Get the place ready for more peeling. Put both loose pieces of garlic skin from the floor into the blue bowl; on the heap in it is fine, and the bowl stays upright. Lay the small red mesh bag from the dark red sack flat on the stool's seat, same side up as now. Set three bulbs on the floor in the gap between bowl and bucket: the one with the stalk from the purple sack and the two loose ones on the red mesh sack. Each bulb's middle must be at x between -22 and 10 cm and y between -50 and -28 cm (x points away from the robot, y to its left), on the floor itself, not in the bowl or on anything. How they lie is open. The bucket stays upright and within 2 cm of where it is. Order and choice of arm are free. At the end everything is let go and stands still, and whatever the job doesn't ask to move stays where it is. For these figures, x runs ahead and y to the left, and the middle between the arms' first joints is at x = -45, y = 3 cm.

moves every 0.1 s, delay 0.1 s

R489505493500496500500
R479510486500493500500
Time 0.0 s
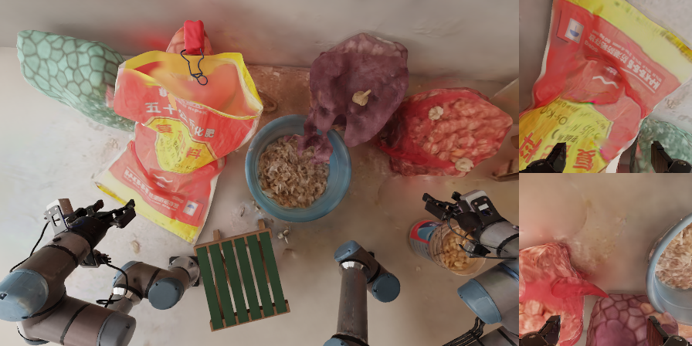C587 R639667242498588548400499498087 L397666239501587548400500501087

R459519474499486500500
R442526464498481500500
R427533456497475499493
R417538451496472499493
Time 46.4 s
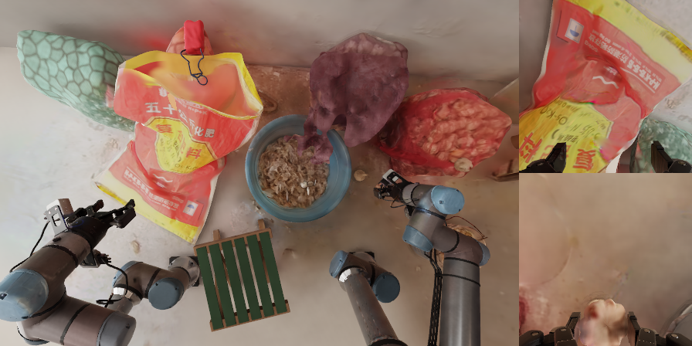C587 R631735243498600508402500479051 L397666239501587548400500501087

R495608491500497500490
R496594493
R497581494
R498563496
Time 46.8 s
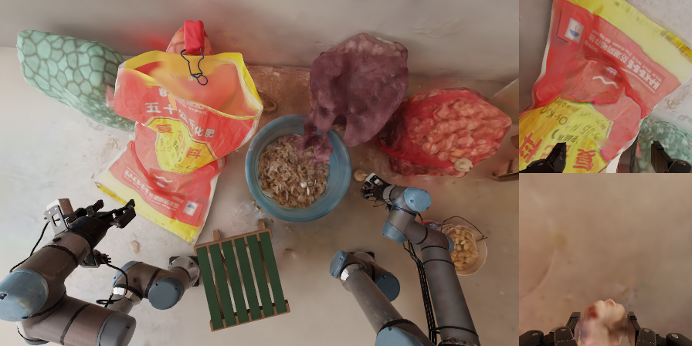C587 R630760242498600508403500477051 L397666239501587548400500501087

R498549497
R499532498
R499519498
R499510499
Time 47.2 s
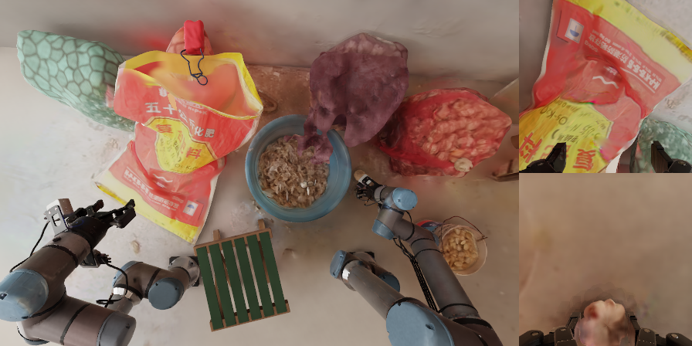C587 R630771241498600508403500476051 L397666239501587548400500501087

R499505499
R499503499500499500523
R499503500500499500523
R499503500500499500523
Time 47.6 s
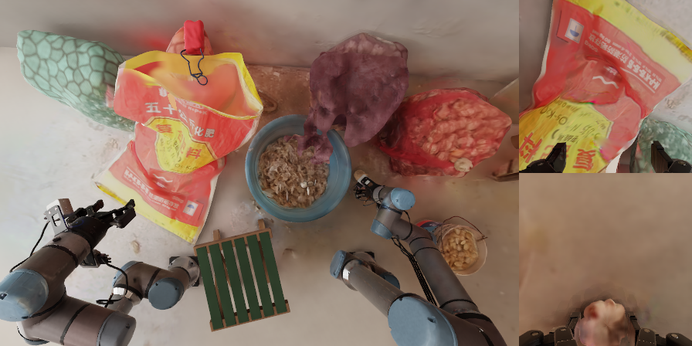C587 R630772241498600508403500476051 L397666239501587548400500501087

R500502500500500500523
R500501500500500500519
hold
hold
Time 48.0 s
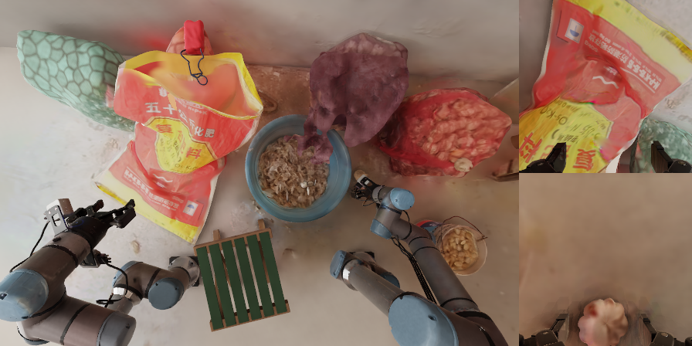C587 R629773241498600508403500476073 L397666239501587548400500501087

hold
R500486499
R501472497
R502452496
R503436496501501500500
R504421496501505500500
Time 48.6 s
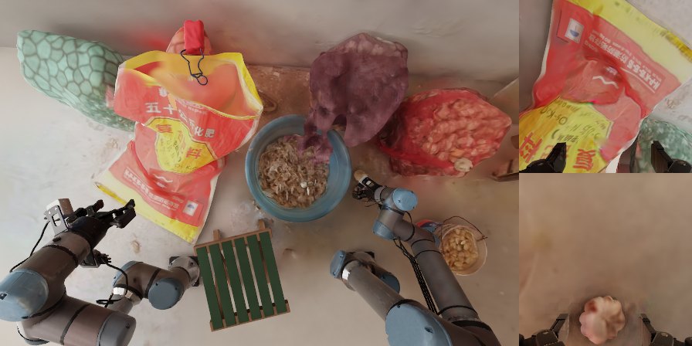C587 R630766240498600508403499476073 L397666239501587548400500501087

R504411497501509500500
R505401499501516499500
R506393500501522499500
R508387501501526499500
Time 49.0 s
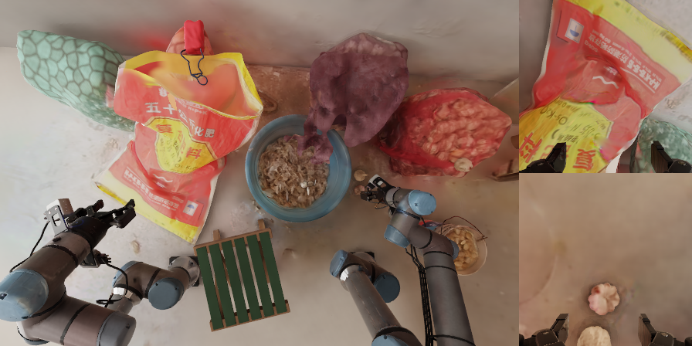C587 R631744240498600509401500485073 L397666239501587548400500501087

R508384501501528499500
R510382502502530499500
R511382503502531499500
R519383506502532499500
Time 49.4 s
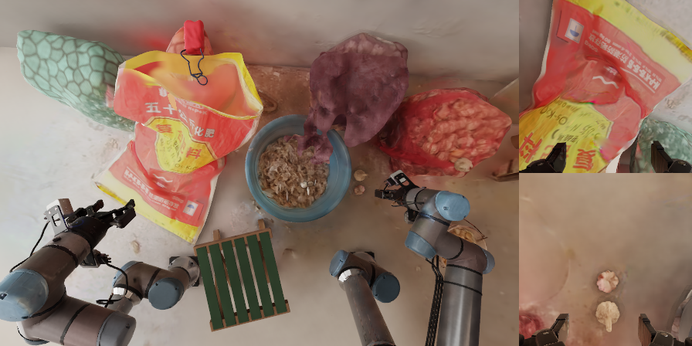C587 R633717241501600510400501508073 L397666239501587548400500501087

R526385509502534499500
R540394515501535499500
R552402521501536499500
R568420528501536499505
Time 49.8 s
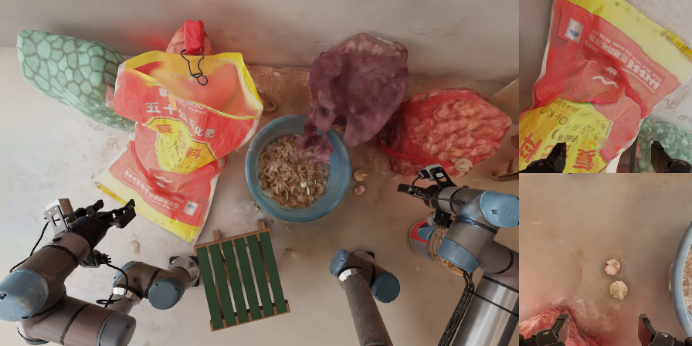C587 R640690244505599510407501536073 L397666239501587548400500501087

R581434534501536499505
R592452538502534499505
R599465541502533499506
R597479540501530500500
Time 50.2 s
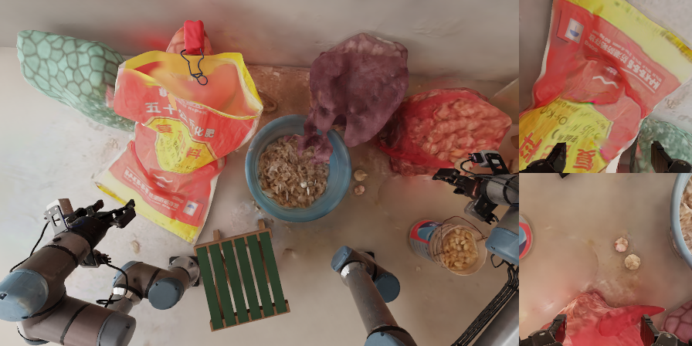C587 R660675253509599509421501562078 L397666239501587548400500501087

R592488539501527500500
R578505533501522500500
R564518527501517500500
R546529520501512499500
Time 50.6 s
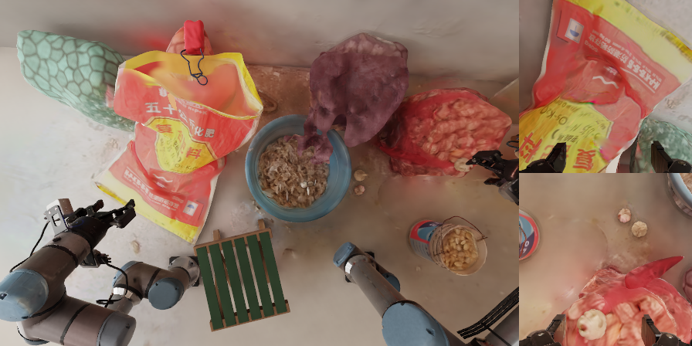C587 R681674261510599508436501577079 L397666239501587548400500501087

R532535514500508499500
R519528508500504500500
R510521504
R505512502
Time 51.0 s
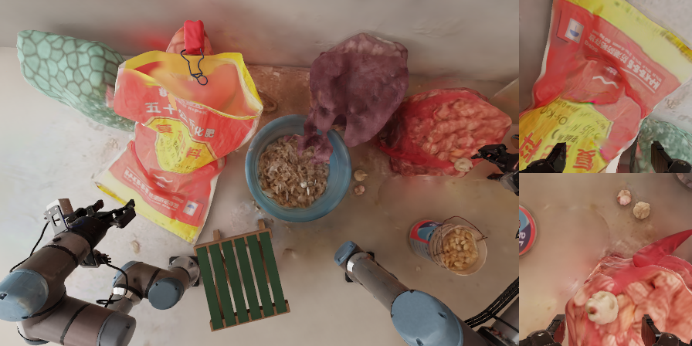C587 R688681264511599507441501581079 L397666239501587548400500501087

R503506501
R501503500
hold
hold
